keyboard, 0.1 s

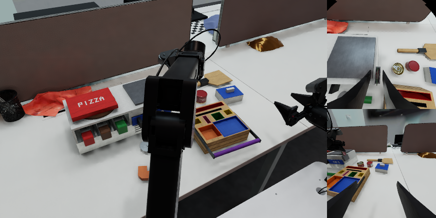R 405 480 606, -55 9 83, 83 3 55, 88. L 25 481 685, -33 71 63, 89 0 46, 25. Camera 631, 0 65 76, 100 0 0

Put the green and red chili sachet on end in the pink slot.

L> x25
